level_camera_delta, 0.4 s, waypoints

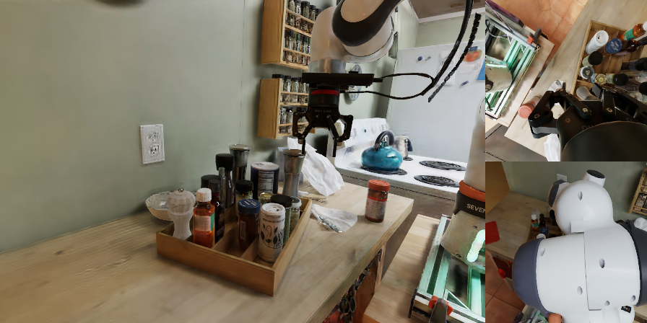R 191 117 587, -6 97 -23, -98 -1 21, 68. Camera 327, 1 24 97, 100 -3 0

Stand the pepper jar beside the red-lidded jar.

R424531455497529500501
